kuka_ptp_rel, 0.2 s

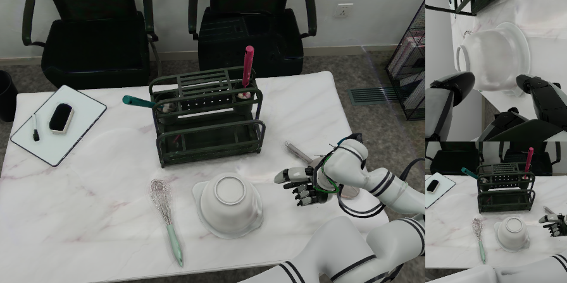R joints -4 -21 -88 119 58 -95 -231, 155 -257 124, 77 37 -52, -42 -31 -85, 53, tips 36 54 160, 33 131 170, 8 89 98, -11 88 90, -30 88 85. Camera 135 215 1081, 25 -45 -86, -88 -48 0

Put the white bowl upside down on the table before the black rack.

END
